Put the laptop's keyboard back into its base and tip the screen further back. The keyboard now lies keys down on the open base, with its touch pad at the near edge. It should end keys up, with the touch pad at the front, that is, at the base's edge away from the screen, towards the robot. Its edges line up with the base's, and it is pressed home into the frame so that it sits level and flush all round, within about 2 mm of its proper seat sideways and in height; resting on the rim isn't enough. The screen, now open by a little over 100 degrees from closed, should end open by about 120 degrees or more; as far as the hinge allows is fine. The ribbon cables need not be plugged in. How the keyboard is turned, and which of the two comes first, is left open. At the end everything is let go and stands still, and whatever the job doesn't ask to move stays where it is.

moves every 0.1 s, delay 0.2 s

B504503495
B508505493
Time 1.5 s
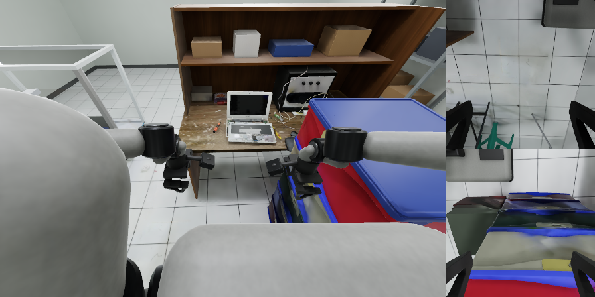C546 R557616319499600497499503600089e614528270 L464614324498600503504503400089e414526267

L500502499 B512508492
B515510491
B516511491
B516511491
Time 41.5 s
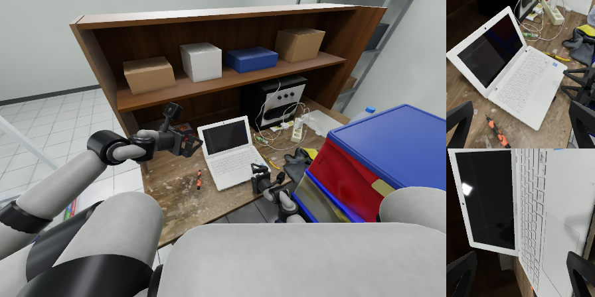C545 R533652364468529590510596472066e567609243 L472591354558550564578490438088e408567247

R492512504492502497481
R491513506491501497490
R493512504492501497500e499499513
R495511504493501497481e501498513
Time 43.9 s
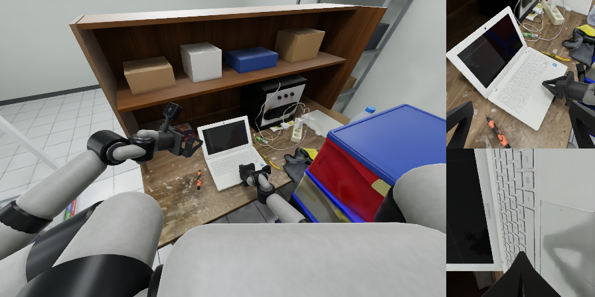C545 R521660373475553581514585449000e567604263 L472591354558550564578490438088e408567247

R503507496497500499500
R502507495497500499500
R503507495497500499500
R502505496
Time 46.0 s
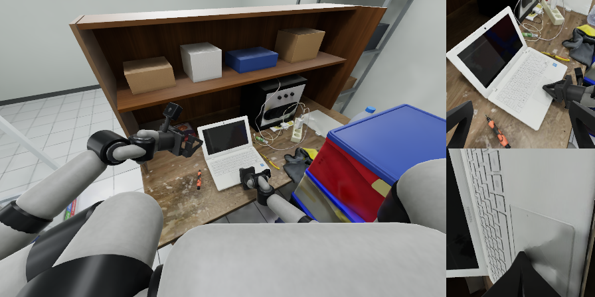C545 R521666371475557578515582445000e569602267 L472591354558550564578490438088e408567247

R501500502
R500501502e506493508
Re506493508
R502500501
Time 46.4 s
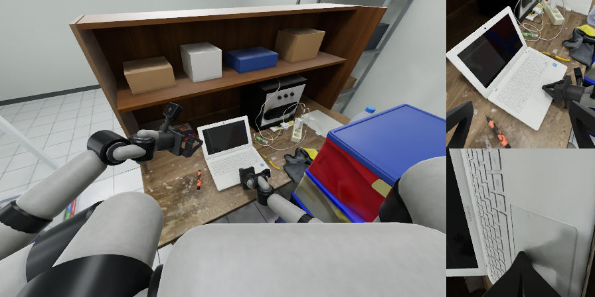C545 R521667372476556579514583446000e571601269 L472591354558550564578490438088e408567247

hold
hold
hold
hold
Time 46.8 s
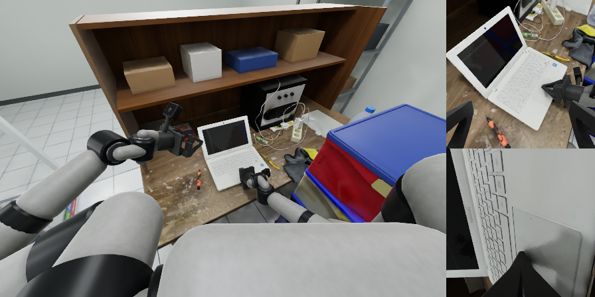C545 R521666372476556579515583446000e572599271 L472591354558550564578490438088e408567247

R500494498501500500514
R501488496501500500510
R501486494500500500508
R501488493e516491503
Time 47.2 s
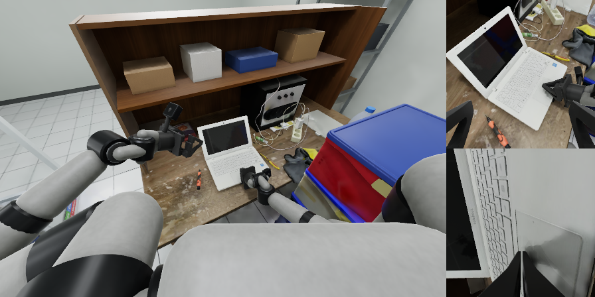C545 R522664373476554581515584449010e574599270 L472591354558550564578490438088e408567247

R502490490500500500515e518489503
R503488492502499500515
R506484496503499500509
R504486493503499500500
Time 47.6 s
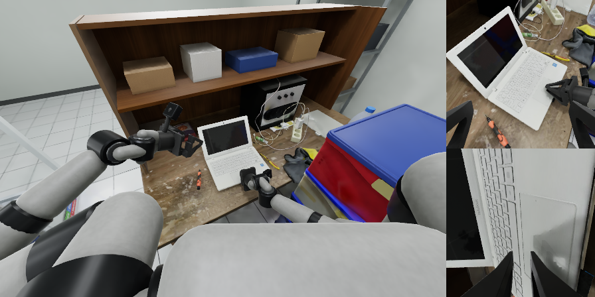C545 R522660368475554580515584448023e579597269 L472591354558550564578490438088e408567247

R502493494
R501496491501499501523e511492501
R501493489502499501523e514490499
R505490489503499500513
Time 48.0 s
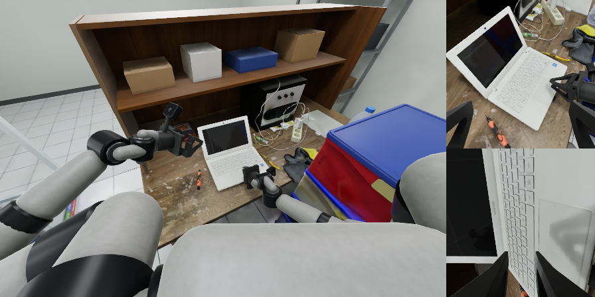C545 R524656366474551582514586451033e583595267 L472591354558550564578490438088e408567247

R506486493505499501500
R503492493503499501500
R503496490502500500522
R503492489503500501522
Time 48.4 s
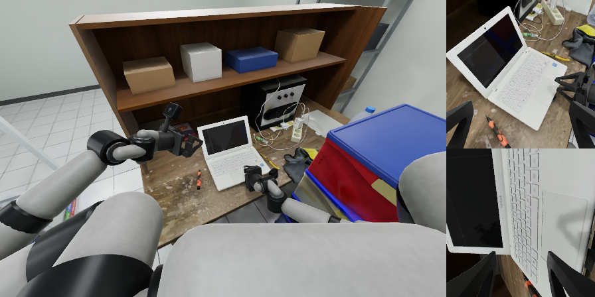C545 R525652362472547584514588455046e588592265 L472591354558550564578490438088e408567247

R502490488503498501513
R504492487503498501500
R503494490
R502494490503499500522
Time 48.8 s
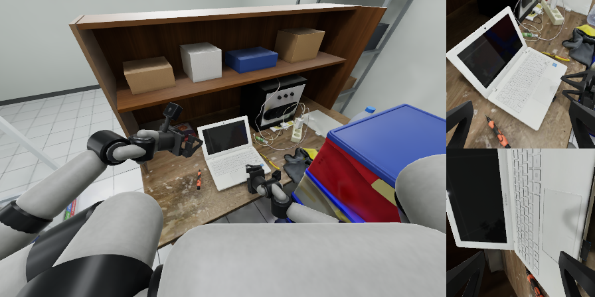C545 R527648358471543585512590459067e592591261 L472591354558550564578490438088e408567247

R502492489503499501522
R502491487503499501513
R503492487503499501500
R502494490
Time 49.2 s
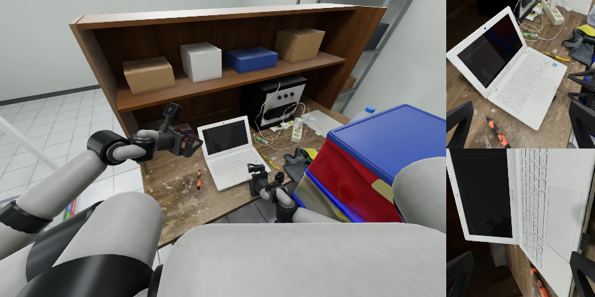C545 R528645355470539587512592462089e595590258 L472591354558550564578490438088e408567247

R501497494
R499499498
R498499499
R498499499
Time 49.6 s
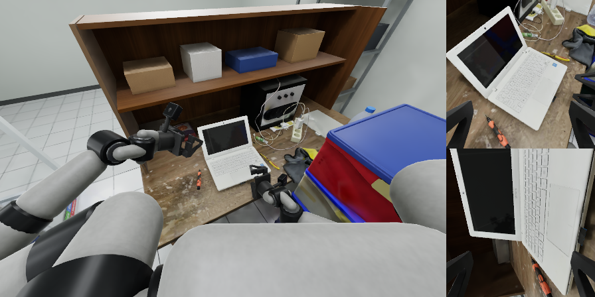C545 R529644352469538587511593464089e597588256 L472591354558550564578490438088e408567247

R498499499
R498499499
hold
hold
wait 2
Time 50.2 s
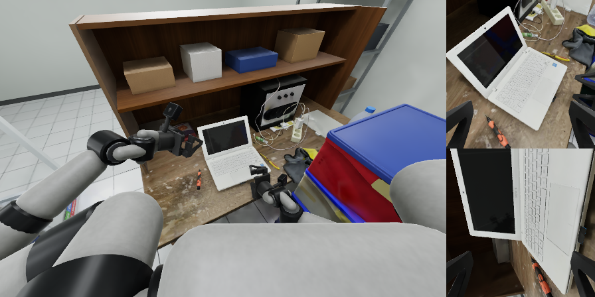C545 R529644352469538587512593464089e597588256 L472591354558550564578490438088e408567247

hold
hold
hold
hold
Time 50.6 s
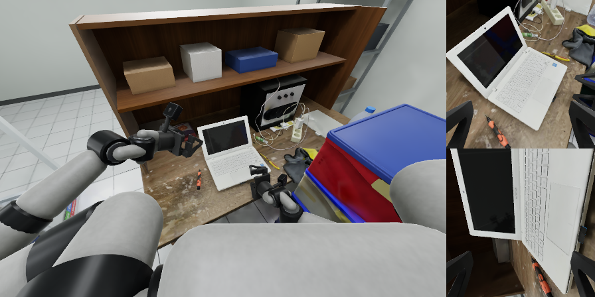C545 R529644352469538587512593464089e597588256 L472591354558550564578490438088e408567247

hold
hold
hold
hold
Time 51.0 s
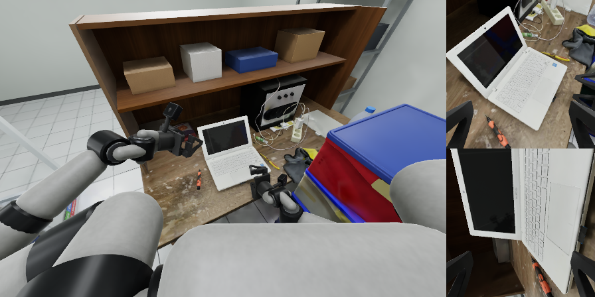C545 R529644352469538587512593464089e597588256 L472591354558550564578490438088e408567247

hold
hold
hold
hold
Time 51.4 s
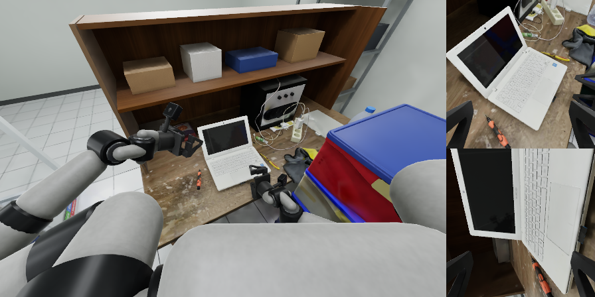C545 R529644352469538587512593464089e597588256 L472591354558550564578490438088e408567247

done
